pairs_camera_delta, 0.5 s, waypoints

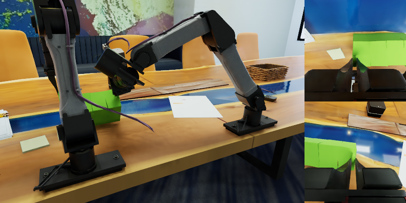R -135 -41 789, -41 -1 91, 87 -30 39, 9. L -349 -39 778, -2 90 44, 90 -17 39, 9. Camera 363, 0 -94 -33

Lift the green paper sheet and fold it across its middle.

R: position x=-7 y=+10 z=+9 rotation rx=-22.9 ry=+4.3 rz=-0.9 grip=-9 | L: position x=-2 y=+18 z=-12 rotation rx=+18.4 ry=-3.6 rz=+9.6 grip=-9
